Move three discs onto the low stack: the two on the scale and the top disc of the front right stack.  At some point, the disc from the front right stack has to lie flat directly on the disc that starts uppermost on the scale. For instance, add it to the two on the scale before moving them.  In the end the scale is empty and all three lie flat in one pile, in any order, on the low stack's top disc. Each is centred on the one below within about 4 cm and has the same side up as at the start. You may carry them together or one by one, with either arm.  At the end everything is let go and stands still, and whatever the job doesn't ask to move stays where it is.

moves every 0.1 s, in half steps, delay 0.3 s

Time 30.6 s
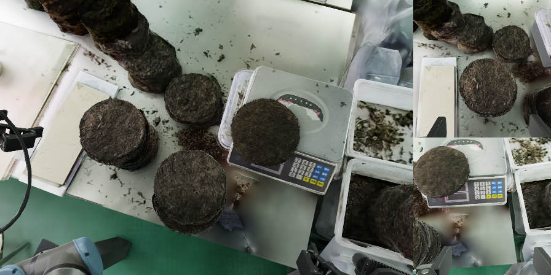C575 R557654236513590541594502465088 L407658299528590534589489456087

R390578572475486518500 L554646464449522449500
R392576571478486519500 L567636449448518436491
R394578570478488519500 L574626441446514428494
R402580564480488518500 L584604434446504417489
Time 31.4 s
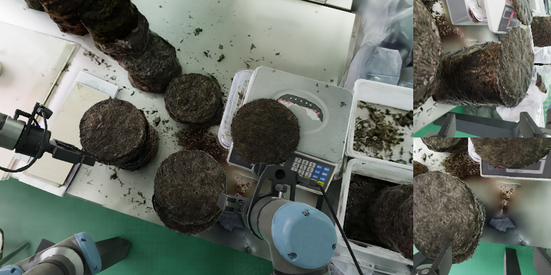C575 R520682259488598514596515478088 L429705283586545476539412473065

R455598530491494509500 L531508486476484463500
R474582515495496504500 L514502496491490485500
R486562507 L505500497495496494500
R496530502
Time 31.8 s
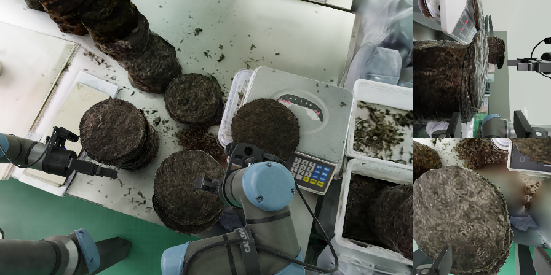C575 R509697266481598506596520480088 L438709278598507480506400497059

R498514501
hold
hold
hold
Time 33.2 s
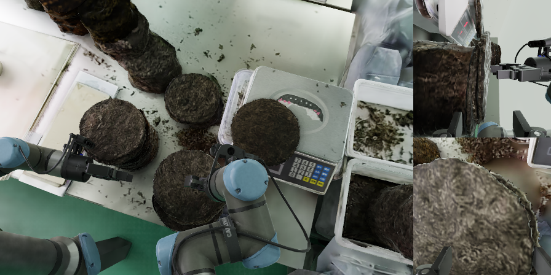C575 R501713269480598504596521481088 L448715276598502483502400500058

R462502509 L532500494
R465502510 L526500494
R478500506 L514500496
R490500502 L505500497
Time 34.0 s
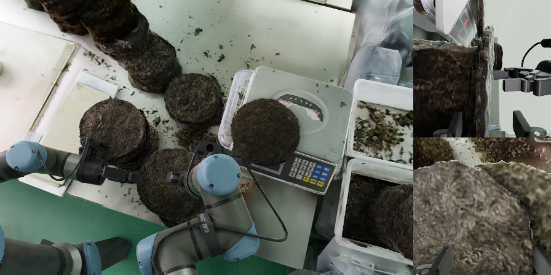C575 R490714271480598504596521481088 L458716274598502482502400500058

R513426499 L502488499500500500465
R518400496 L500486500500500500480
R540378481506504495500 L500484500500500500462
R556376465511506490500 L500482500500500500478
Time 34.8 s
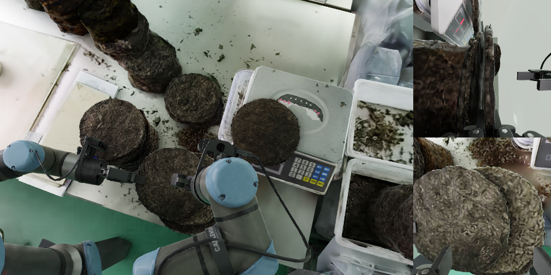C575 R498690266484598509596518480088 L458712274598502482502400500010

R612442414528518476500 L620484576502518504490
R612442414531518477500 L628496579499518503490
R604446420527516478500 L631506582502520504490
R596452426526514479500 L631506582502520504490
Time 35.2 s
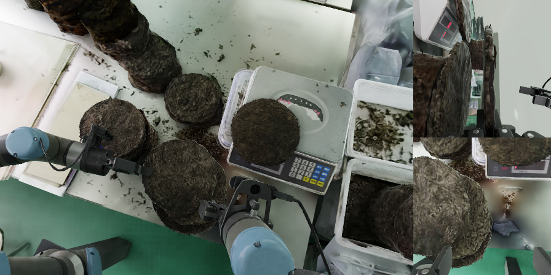C575 R518678252499596527596509472088 L467704280598503478503400499010

R568466446517510485500 L631506582502520504490
R548476462513506490500 L631506582499520503490
R521490484505502496500 L632506584499520503490
R510494493 L631506582500520504490
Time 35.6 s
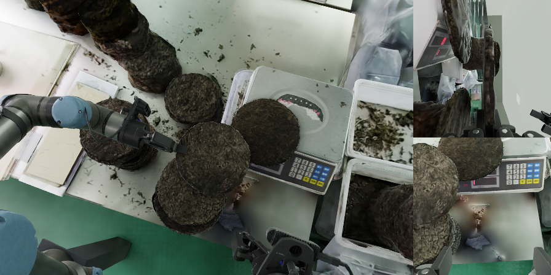C575 R538667237517588543593500463088 L493704297593506465505400497010

L622506575502518504490
L610506570502516504490
L582506552501512502490
L559504536499508503490
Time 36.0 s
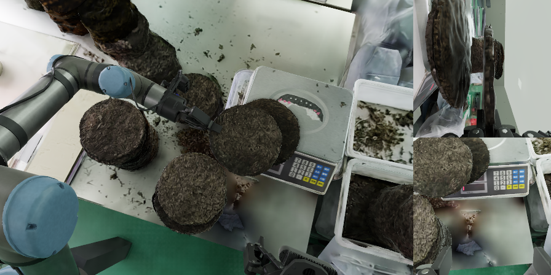C575 R540666235519587545593499462088 L517704312588508454507400496010

L526504514
L511502506
hold
hold
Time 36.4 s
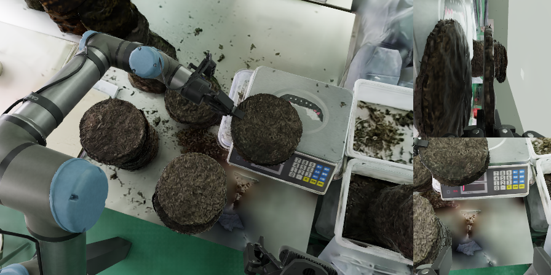C575 R540666235519587545593499462088 L528705320585509449508400496010

hold
L499514498
L498526496
L497534495
L497534495
L498520496504502503515
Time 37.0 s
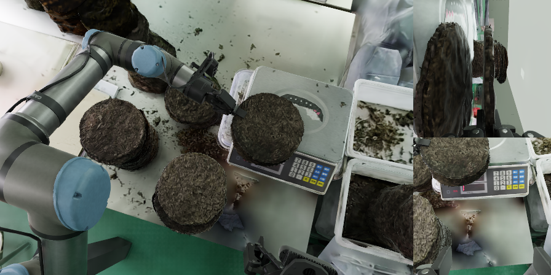C575 R540666235519587545593499462088 L528707319585509449508400496010

L499508498506504508515
L499496498508506512515
L499492498508506512505
L485498505503504507500
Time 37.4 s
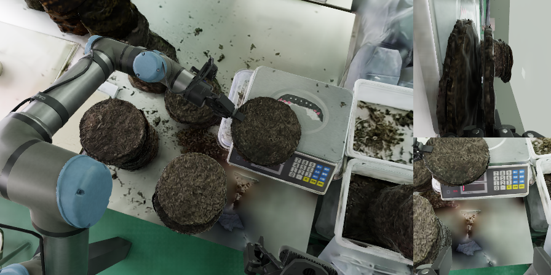C575 R540666235519587545593499462088 L528711319585510448509401495014

L471496509
L449498519499500498500
L437498525498500496500
L450510501496498491513
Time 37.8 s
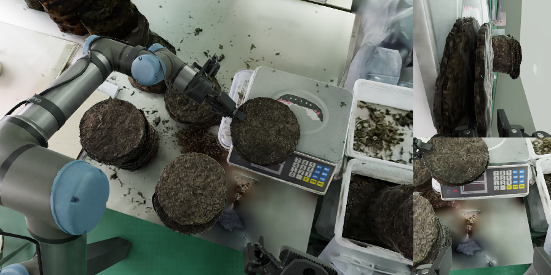C575 R540666235519587545593499462088 L526710319582517446515401491024

L469524472492496488513
L488536446491494486525
L488534446491494486513
L505528449495496489516
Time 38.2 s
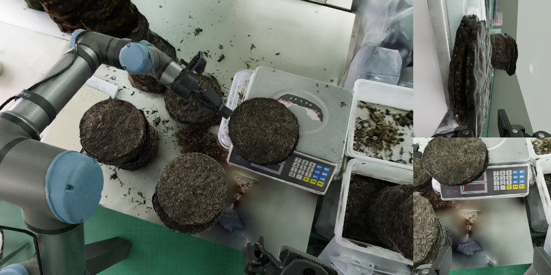C575 R540666235519587545593499462088 L518711321583514446512401493031

L522518457497498493500
L539510462
L546504465
L543502473
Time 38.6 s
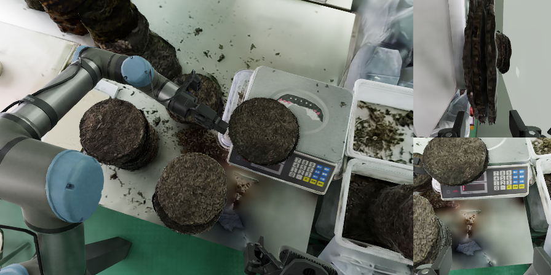C575 R540666235519587545593499462088 L517716311585505448504400498052

L538498478
L523498487
L510498493
hold
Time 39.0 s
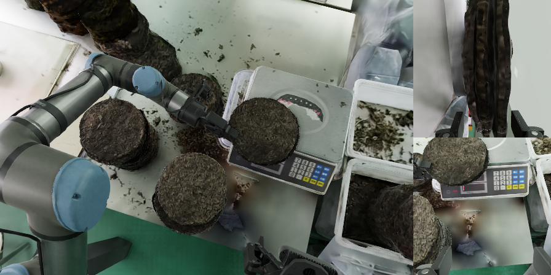C575 R540666235519587545593499462088 L525717306586504448503400498054

hold
L496494502500500500492
L493490503500500500492
L493490503500500500470
L497490504500500500477
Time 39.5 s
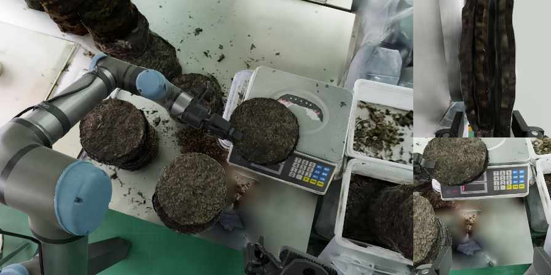C575 R540666235519587545593499462088 L527717304586504448503400498054

L499490503500500500460
L499486503500500500471
L495462504502500499471
L490440507502500499471
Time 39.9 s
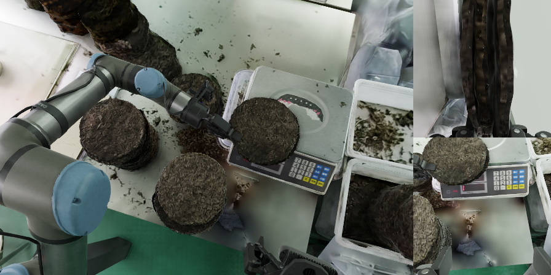C575 R540666235519587545593499462088 L526716305585504448504400499029

L455444536502496499490
L422464563501494502490
L392492590501490502490
L387502593502492504490
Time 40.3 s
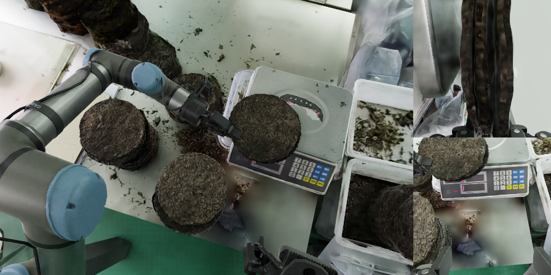C575 R540666235519587545593499462088 L524709306585504448503400498029

L382512597501490502490
L381516596502492504490
L383518595501490502490
L383520595502490504490
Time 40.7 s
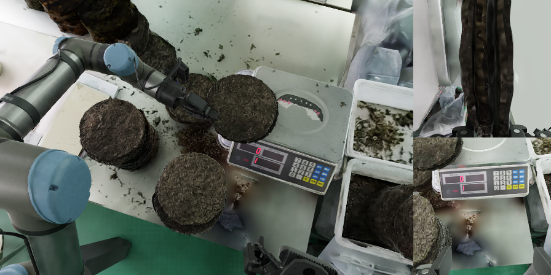C575 R540666235519587545593499462088 L506707320588505453505400498028

L390534591502490504490
L395550587503492505490
L418580570503494507490
L432598556504494509490
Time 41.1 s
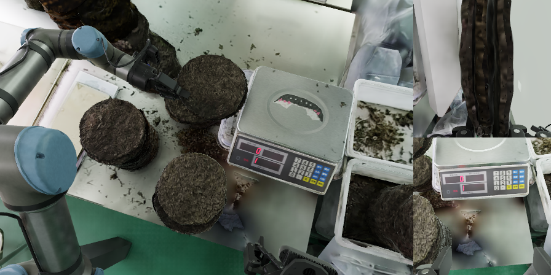C575 R540666235519587545593499462088 L483711339591508459507400497028

L461616534502496510490
L475622523502498510490
L494622507502500510490
L500616500502500510490
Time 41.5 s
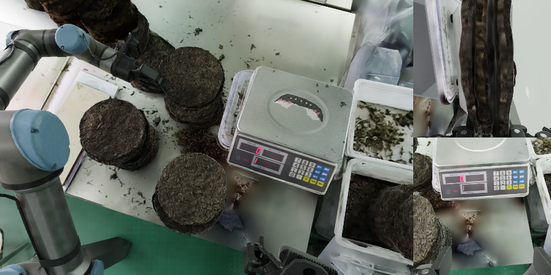C575 R540666235519587545593499462088 L471724349592513462511401495028

L505588496502498508490
L505566496
L504532498
L502516499
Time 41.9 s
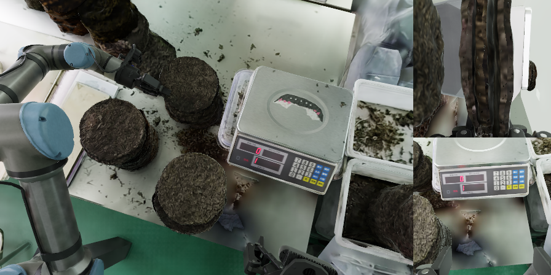C575 R540666235519587545593499462088 L469745351591519463518402493028

hold
hold
hold
L502510499
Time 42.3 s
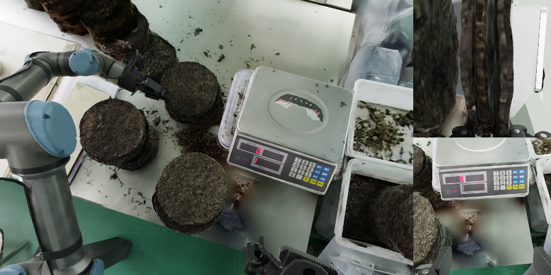C575 R540666235519587545593499462088 L470750351591520464519402493028

L502520499
L503530501
L503536501
L501534502
L501530502
L500518500502500504518
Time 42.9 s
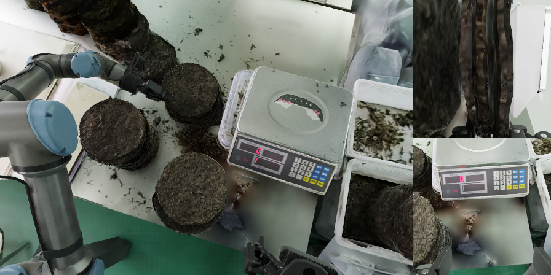C575 R540666235519587545593499462088 L470755351591520464519402493028

L500510500503500505518
L501510497505502511518
L500514500508502516511
L489512494506504513500
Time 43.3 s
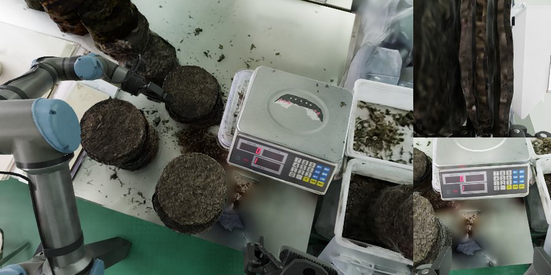C575 R540666235519587545593499462088 L470759351591521464520402493032

L476504491503506505500
L456496487500510500500
L445498486500512500500
L442478494500512500515
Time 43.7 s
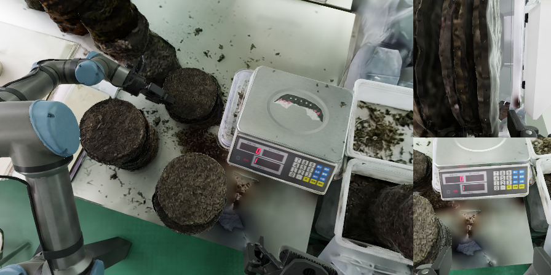C575 R540666235519587545593499462088 L469761350588529463527404489046

L445458506500510500515
L454436519500506500532
L459426526503502501519
L471438523502502499524
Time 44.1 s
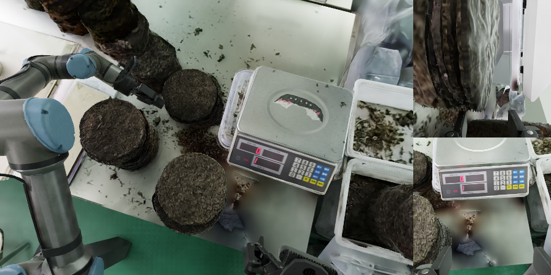C575 R540666235519587545593499462088 L459758349585529456526404488061

L479454516502502499511
L488478508500502500507
L495492503
hold
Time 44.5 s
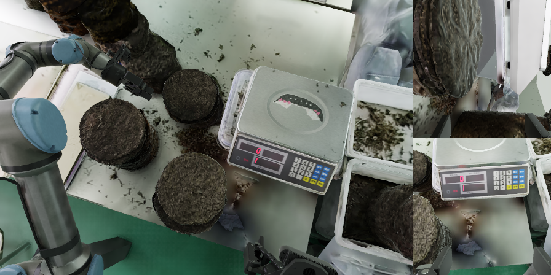C575 R540666235519587545593499462088 L454748352584529455526404487084

hold
hold
hold
hold
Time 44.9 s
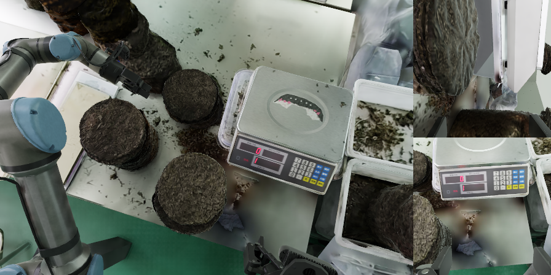C575 R540666235519587545593499462088 L453746353584529454526404487087

hold
hold
hold
hold
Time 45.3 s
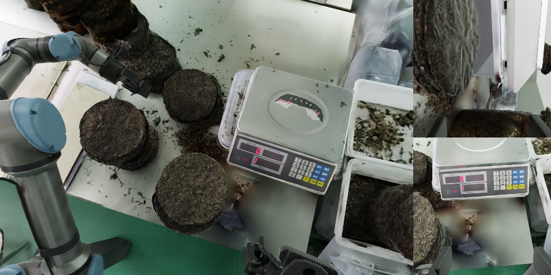C575 R540666235519587545593499462088 L453746353584529455526404486087

hold
hold
hold
hold
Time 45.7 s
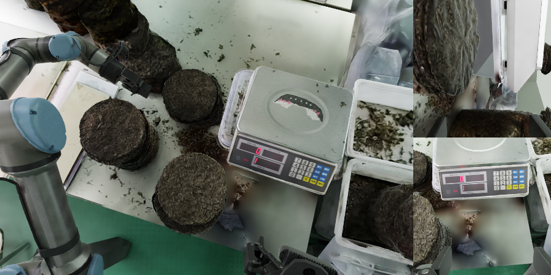C575 R540666235519587545593499462088 L453746353584529455526404486087

hold
hold
hold
hold
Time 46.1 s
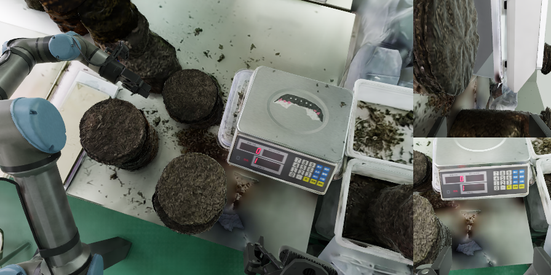C575 R540666235519587545593499462088 L453746353584529455526404486087

done
